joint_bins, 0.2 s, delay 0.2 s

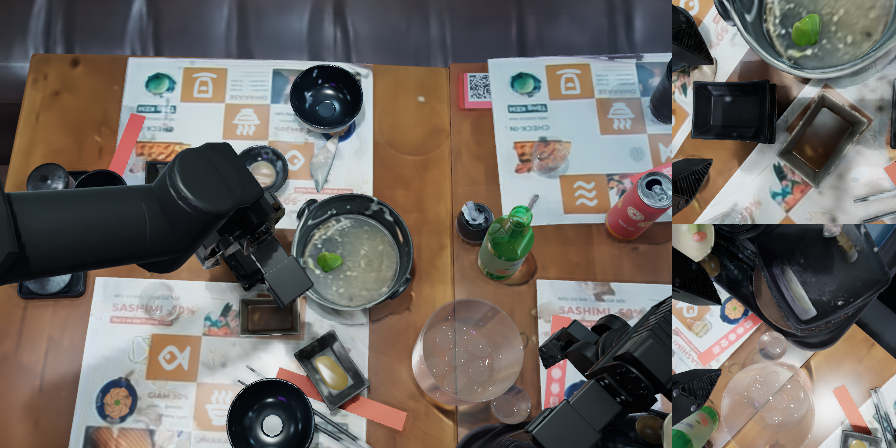R joints -63 -82 65 -154 7 30 91, 263 -212 222, 0 0 -100, 73 68 0, 59. L joints 66 147 40 -106 6 15 -50, 464 191 85, 13 10 -99, -62 78 0, 84. Camera 144 51 1057, 34 1 -94, 2 -100 0

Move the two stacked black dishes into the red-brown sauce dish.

128 128 128 128 127 127 128 143 128 128 128 128 128 128 128 200
